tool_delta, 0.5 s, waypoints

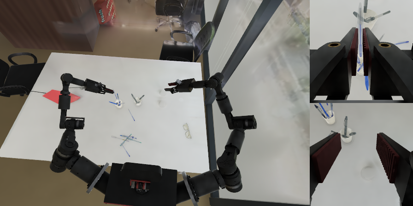R 119 1005 692, -64 67 38, 52 1 86, 47. L -337 1158 743, 76 65 12, 24 -10 -97, 6. Camera 1367, 2 88 48, 100 -2 0

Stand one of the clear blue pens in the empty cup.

R501502499500500500502 L468495528500500500495
